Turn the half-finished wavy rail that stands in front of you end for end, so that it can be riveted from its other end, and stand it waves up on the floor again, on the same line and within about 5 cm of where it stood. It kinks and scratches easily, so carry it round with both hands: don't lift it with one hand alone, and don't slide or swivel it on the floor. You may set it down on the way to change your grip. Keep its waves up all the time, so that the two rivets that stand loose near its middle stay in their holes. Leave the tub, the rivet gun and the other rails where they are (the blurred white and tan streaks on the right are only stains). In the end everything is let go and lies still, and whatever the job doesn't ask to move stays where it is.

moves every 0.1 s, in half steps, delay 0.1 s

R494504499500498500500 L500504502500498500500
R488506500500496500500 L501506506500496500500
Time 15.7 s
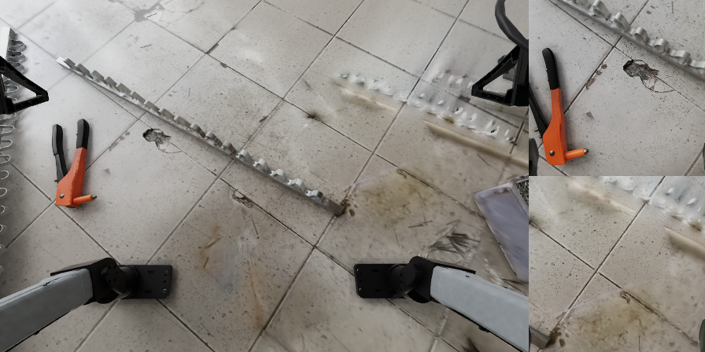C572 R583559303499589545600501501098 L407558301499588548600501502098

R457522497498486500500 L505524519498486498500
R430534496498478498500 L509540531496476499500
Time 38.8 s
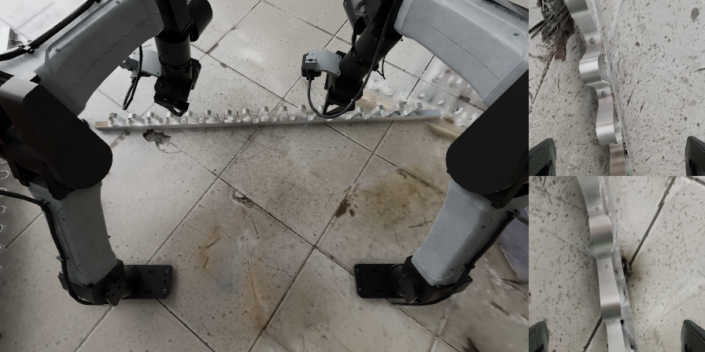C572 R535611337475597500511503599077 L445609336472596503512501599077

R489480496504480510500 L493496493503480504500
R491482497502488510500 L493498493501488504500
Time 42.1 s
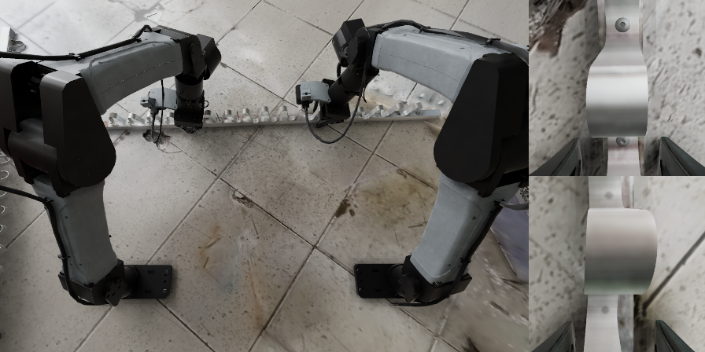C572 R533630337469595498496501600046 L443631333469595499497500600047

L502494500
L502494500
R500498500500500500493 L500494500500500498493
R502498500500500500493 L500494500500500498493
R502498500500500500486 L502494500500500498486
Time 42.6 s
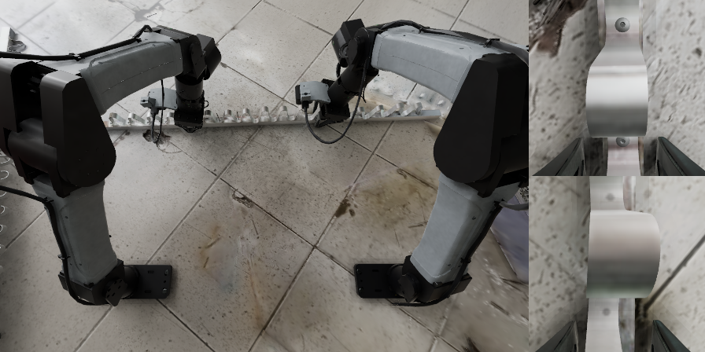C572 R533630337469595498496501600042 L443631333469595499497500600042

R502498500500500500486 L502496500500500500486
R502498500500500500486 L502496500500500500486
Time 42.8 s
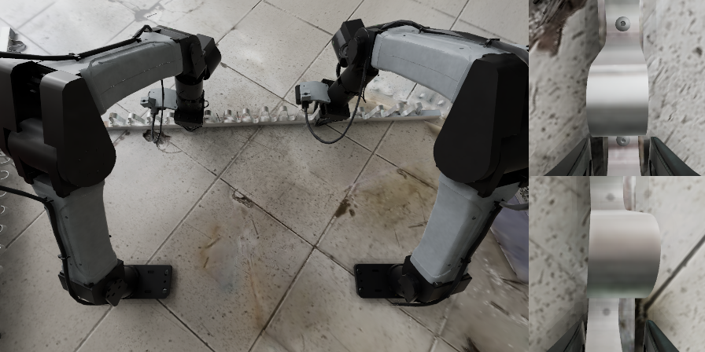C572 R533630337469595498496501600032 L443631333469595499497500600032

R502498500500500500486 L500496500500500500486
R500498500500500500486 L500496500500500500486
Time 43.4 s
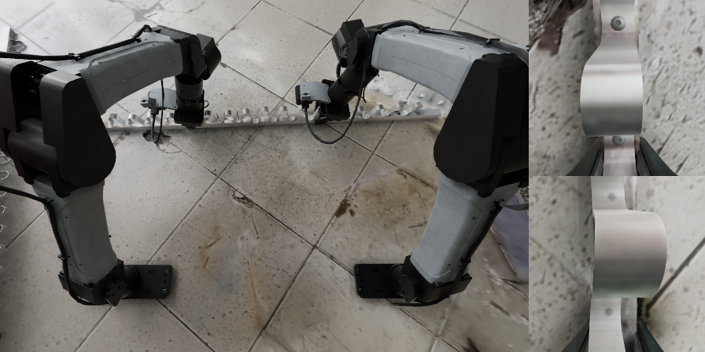C572 R533630336470595497496502600023 L443631333469595499497500600019

R500456502 L500452500
R500426502 L500422502
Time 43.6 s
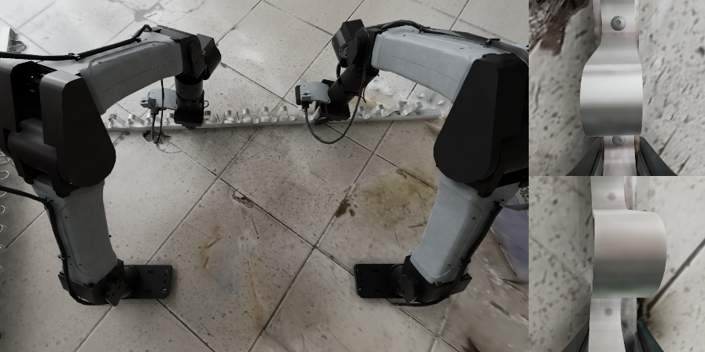C572 R533630336469595497496502600023 L443631333469595498496501600019

R501400504 L499400506
R491390497502504498490 L490396512506506499490
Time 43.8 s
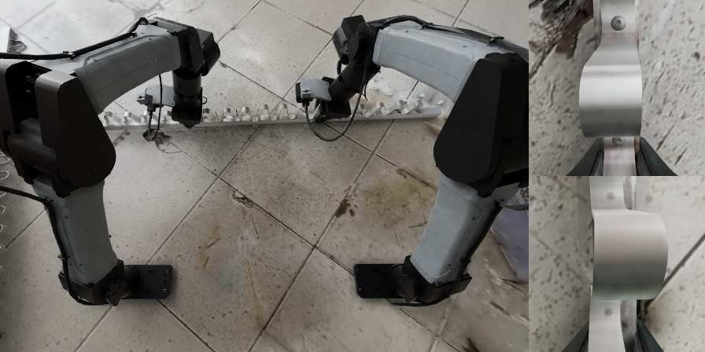C572 R533627337469595497496502600023 L443626332468595497496502600019

R481392485502506498490 L478400512506508497490
R451416464500516498490 L448426519504518497490
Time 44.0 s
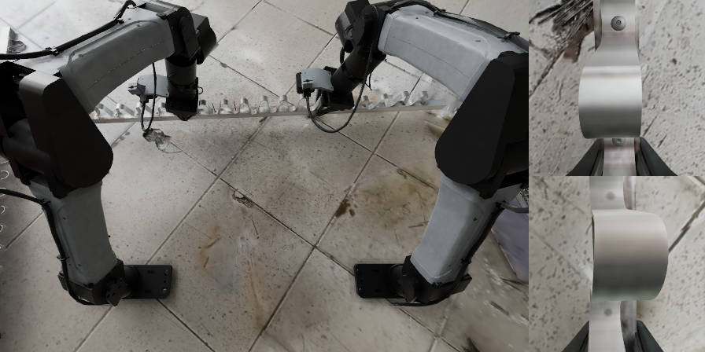C572 R532620338469595498495500600023 L442619333468595498495501600019

R425438450498524498490 L423450527502526498490
R397460440498530498490 L401472541502534498490
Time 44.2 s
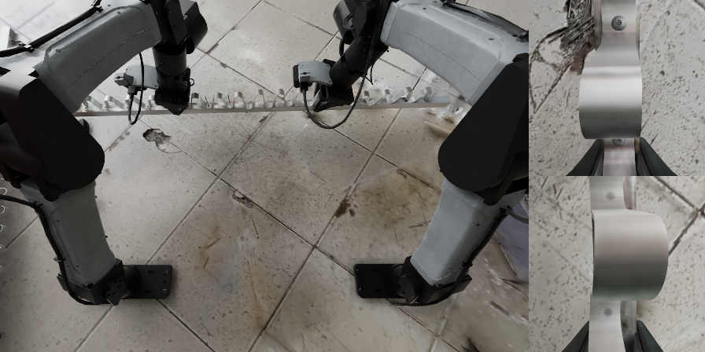C572 R528614336469595499498500600023 L438613334468595499498501600019

R382474439500534498490 L389486551504538499490
R377482442502538498490 L388494559506540497490
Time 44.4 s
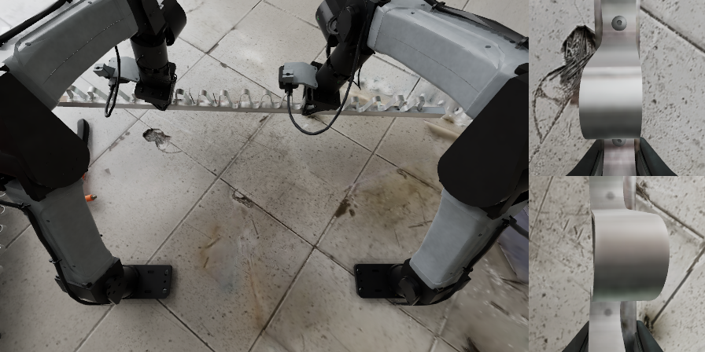C572 R519613331469595500505502600023 L429611335468595498504503600019

R375482446502538500490 L392496571510542496490
R372478453504540499490 L398494580513544496490
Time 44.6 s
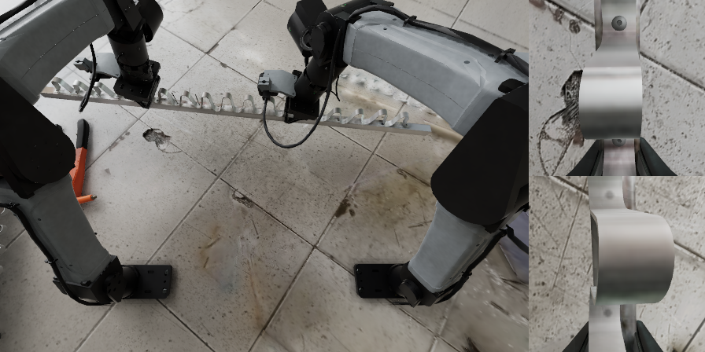C572 R508613326470595502514502599023 L419611337468595498512506599019

R373478455504540501490 L403494585515544495490
R370478461504542501490 L406492593515546495490
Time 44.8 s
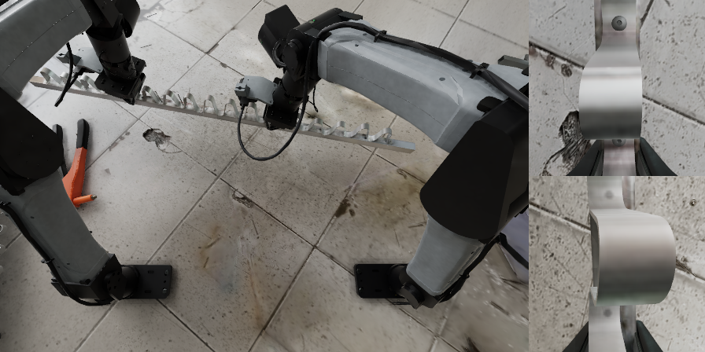C572 R498613321471596504522502597023 L410611340468595501521507598019

R367484468504542501490 L407498601515546495490
R376502474500538500490 L419520597511544494490
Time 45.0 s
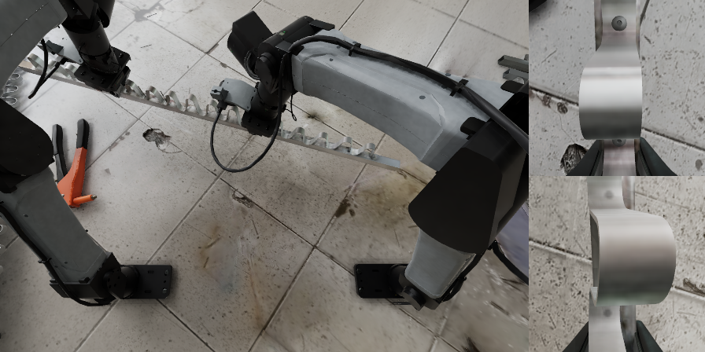C572 R487610318471595509531500595023 L401608344468594506530504595019

R392518476496536501490 L436542588507540493490
R428534482496528499490 L465562571505532493490
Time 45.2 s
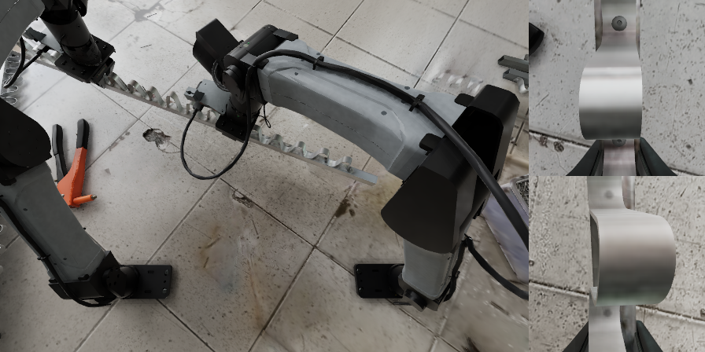C572 R476611316471595513539499592023 L393607350468594510538504593019

R457544487496522499490 L487570557505526491490
R481554495498514498490 L501578544507518493490
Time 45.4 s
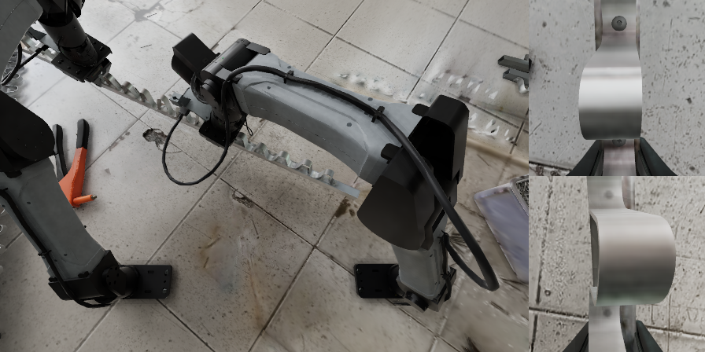C572 R470614314472595514545500590023 L389611353468594510543504590019

R492564501500508500490 L506586537507514493490
R496572503498506500490 L506590534507512493490
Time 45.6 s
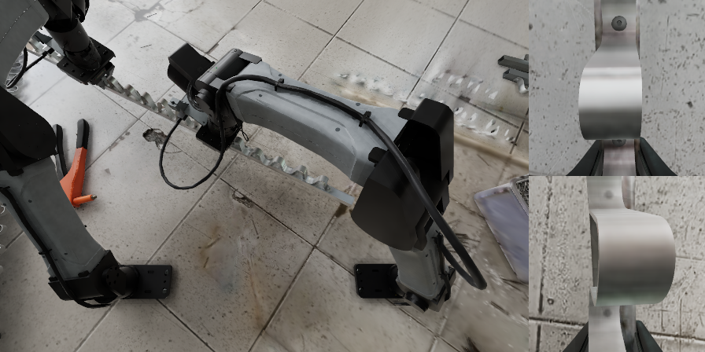C572 R469617313474596514547500588023 L389615353470595511545504589019

R495568507 L504582534509510494490
R495558507 L506574534509510494490
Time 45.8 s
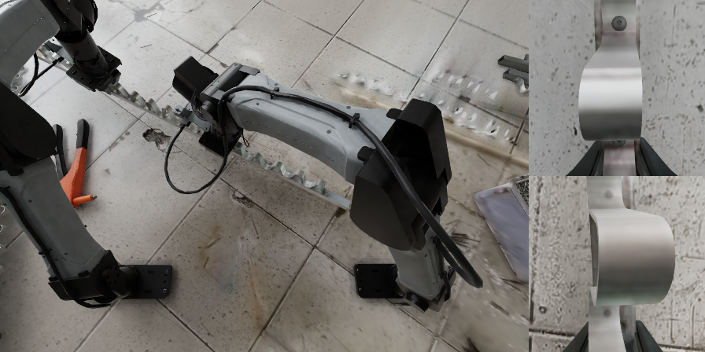C572 R469622313474596514547500588023 L389620354470595511546504589019

R497554505 L506568534509510494490
R497548505 L506560534509510494490
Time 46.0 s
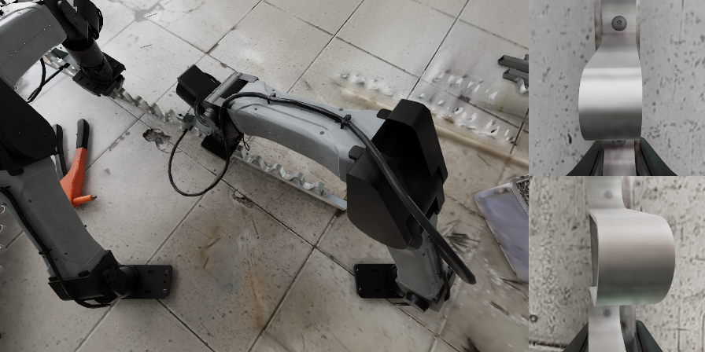C572 R469626313474596514547500588023 L389624354470595511545504589019

R496542503 L505558532507510495490
R498538500 L507554529507510495490
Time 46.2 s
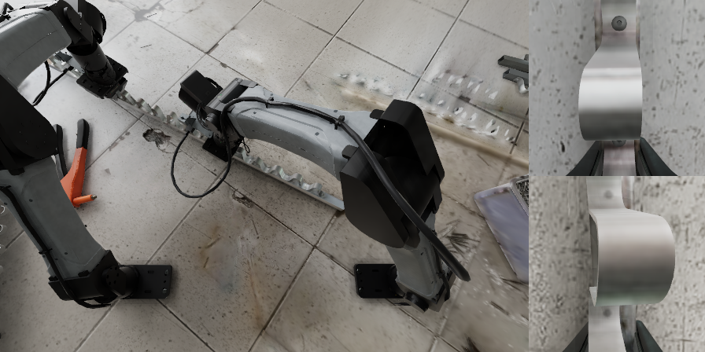C572 R469628313474595515547499588023 L389627354470595511546504589019

R496538501 L505552528508510497490
R494524501498502502540 L503532528506510497540
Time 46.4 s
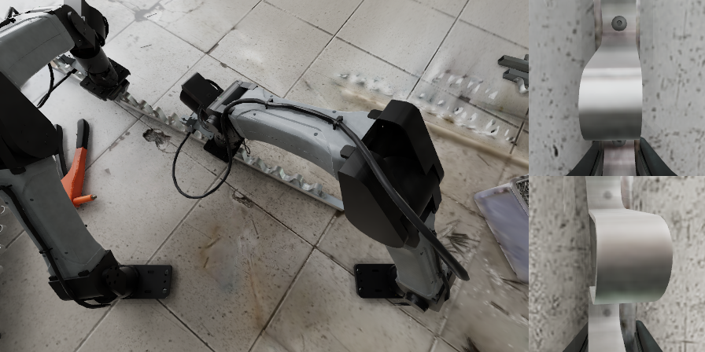C572 R470629313475596515548499588023 L389629354472595511546503589019

R492508501498502502540 L503512530506510499540
R492494503498502502540 L501500528506506501540
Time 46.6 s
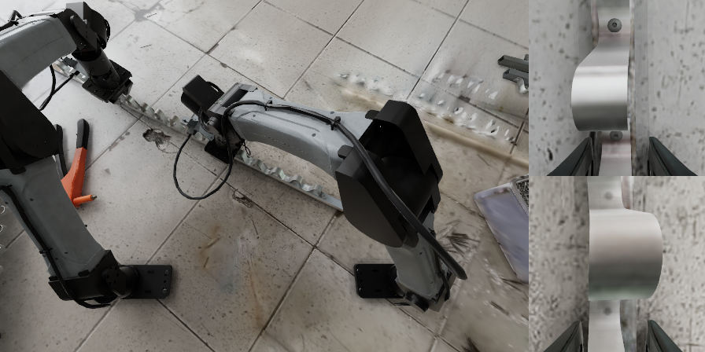C572 R470631312475596514547500588049 L390630355473596512548502588045

R493480505500502502537 L500498522506504501540
R493454507501504504529 L496480515504502499533
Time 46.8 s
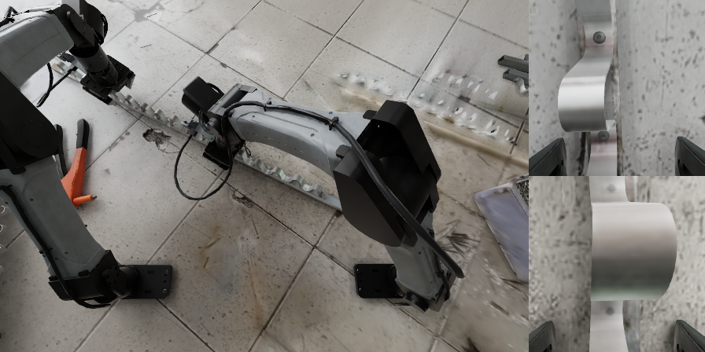C572 R470631312475596513547500588078 L389628356473595515549500587075

R491430510503504504511 L496458513502502500514
R489402510503504506500 L497426517
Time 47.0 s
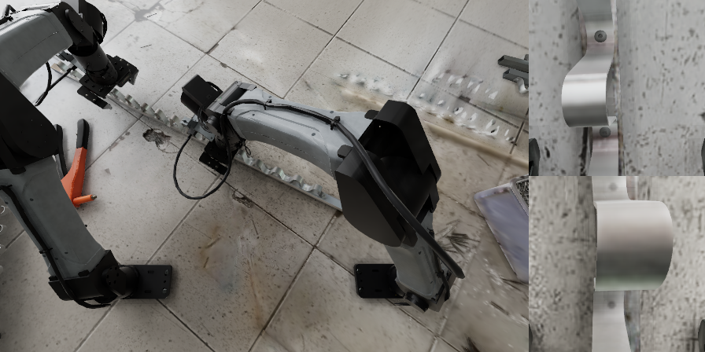C572 R470630312476596512547500588097 L390626356474595514549501587097

R491382510503502506500 L498412514
R508374497503502506500 L503414491
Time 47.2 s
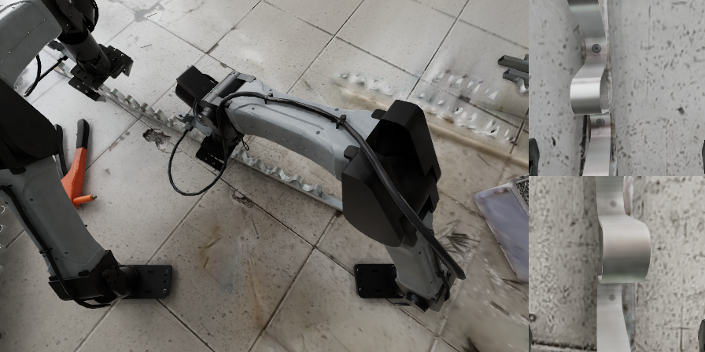C572 R469624312476596513547500588097 L389618358473595516549499587097

R524376484 L507420470
R538394471 L511440456
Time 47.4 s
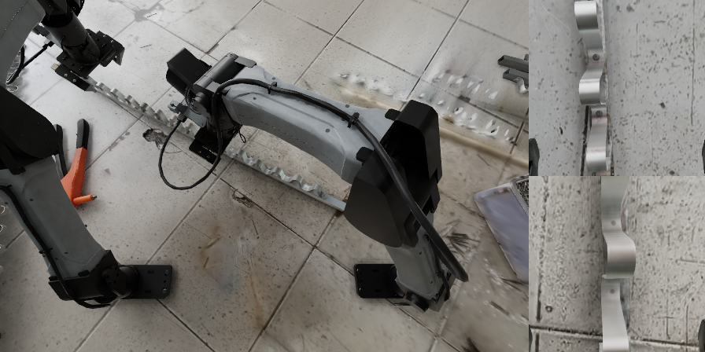C572 R469617312475596513547500588097 L390611357473595517550498587097

R538400471 L509444458
R523424482505502505500 L506464477
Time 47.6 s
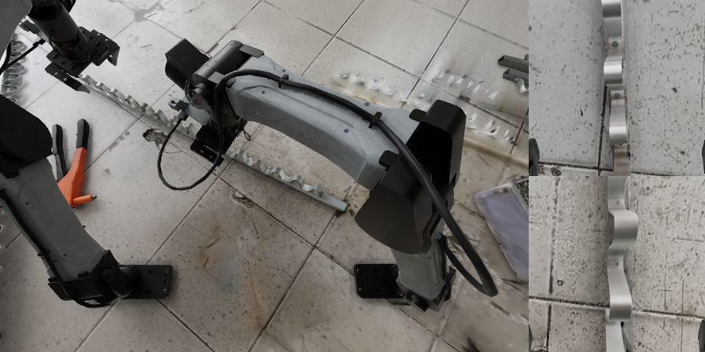C572 R472611310476596512547501588097 L390606353474595514550501587097

R514452489503502504500 L503488491
R506474499 L501510506
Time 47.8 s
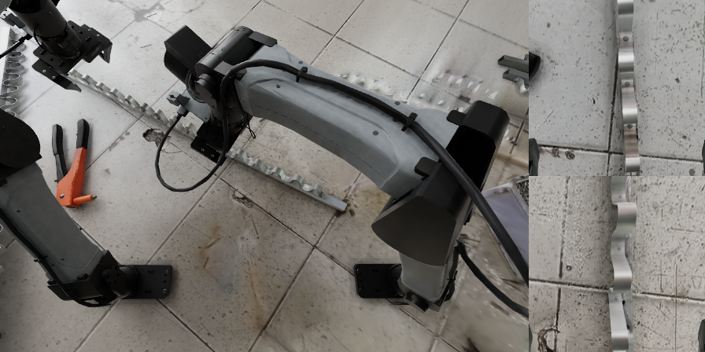C572 R474606308475596512547501588097 L391601350474595515550500587097

R502480502 L500520510
R499478504503504506500 L500518512
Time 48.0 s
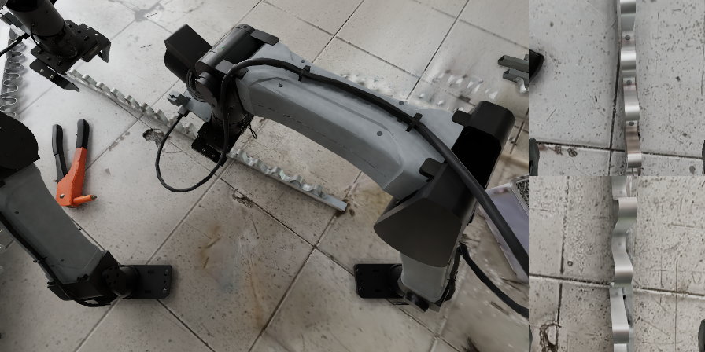C572 R475605308476596512547501588097 L391601349474595514550500587097

R497478505505504505500 L500514514
R497478505505502505500 L500510512
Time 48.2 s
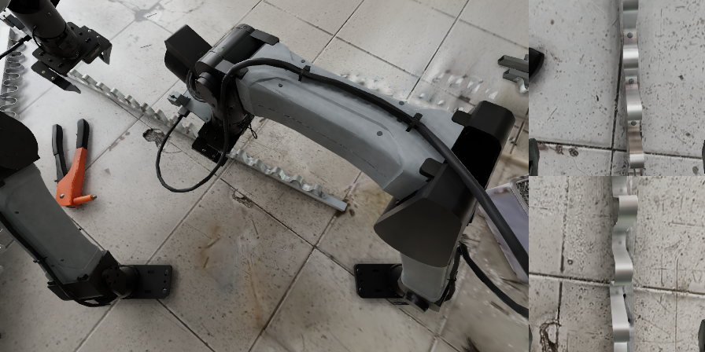C572 R475605308476596512547501588097 L391601349474595514550501587097

R497478505505502505500 L500510510
R497480507505502505500 L501510506
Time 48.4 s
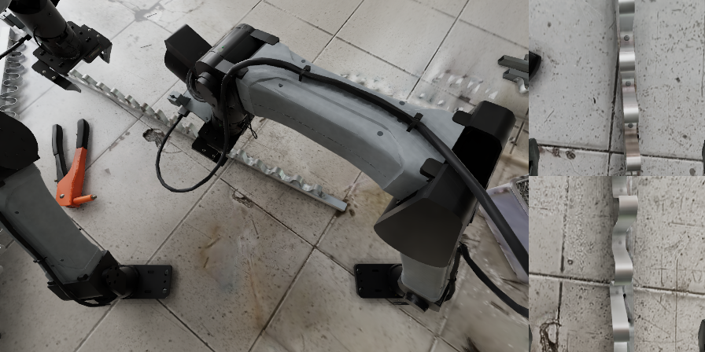C572 R475605308476596512547501588097 L391601350474595515550500587097

R497484505503502506500 L501510504
R497490505 L500508502
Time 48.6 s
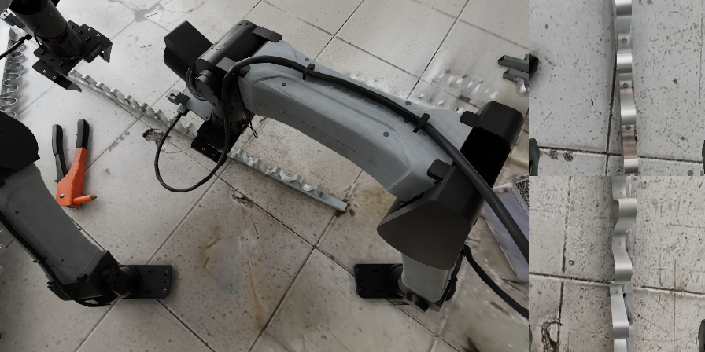C572 R475603308475596513547501588097 L391601350473595516550499587097

R497498505 L500508500
L500508500
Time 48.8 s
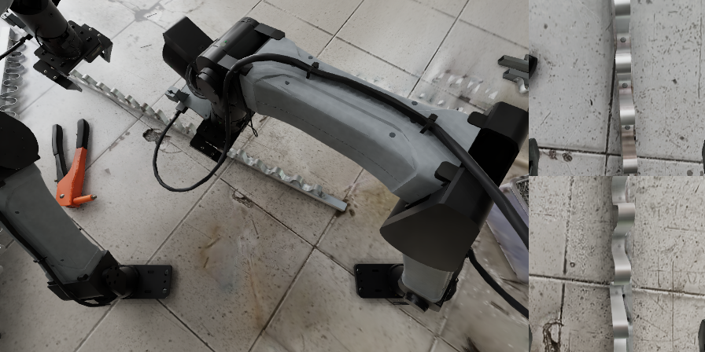C572 R474602308474596513548500588097 L391602350473595516550499587097

L500504500
hold
